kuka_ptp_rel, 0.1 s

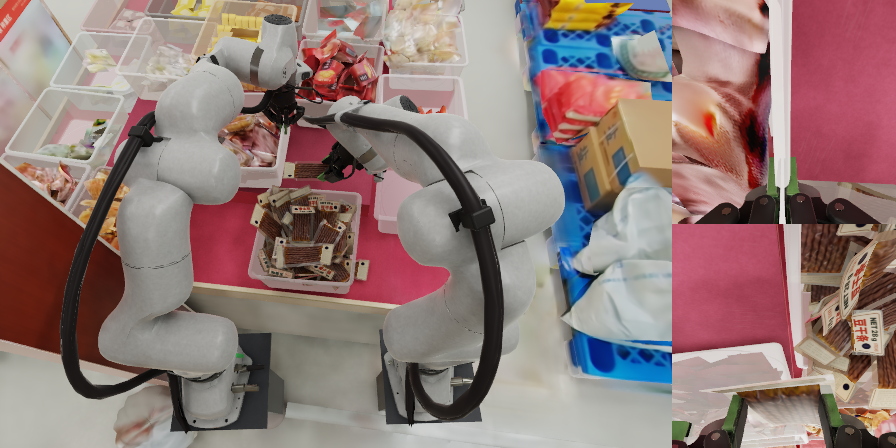R joints 2 3 16 -137 57 143 76, 495 -30 244, 10 58 -81, -98 21 3, 54. L joints -7 38 -11 -79 10 108 -13, 663 93 227, -13 8 -99, -11 -99 -7, 7. Camera -158 -46 1181, 45 -1 -89, -3 -100 0

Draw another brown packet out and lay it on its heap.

R: PTP_REL {A1 1.28, A2 -2.66, A3 0.57, A4 -4.11, A5 5.37, A6 0.71, A7 -3.50}
R: GRIP(14.0)
L: PTP_REL {A1 0.00, A2 -0.08, A3 0.02, A4 -0.14, A5 0.04, A6 0.10, A7 -0.04}
L: GRIP(2.1)
